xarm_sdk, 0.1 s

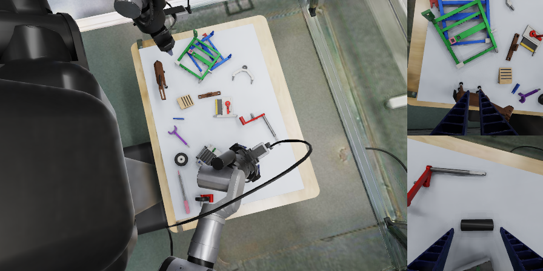R 403 -15 47, 56 20 -81, 35 -94 0, 77. L 203 408 155, 24 -14 -96, 28 -94 20, 17. Camera 211 -50 995, 4 16 -99, 97 -24 0
right.set_servo_cartesian([403.3, -14.5, 46.7, -180.0, -36.3, 20.3])
right.set_gripper_position(637)
left.set_servo_cartesian([202.9, 407.9, 154.9, 168.0, -11.0, 18.7])
left.set_gripper_position(140)

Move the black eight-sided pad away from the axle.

right.set_servo_cartesian([404.5, -14.5, 39.5, -180.1, -36.2, 20.2])
right.set_gripper_position(639)
left.set_servo_cartesian([202.6, 407.8, 154.7, 168.0, -11.0, 18.8])
left.set_gripper_position(139)
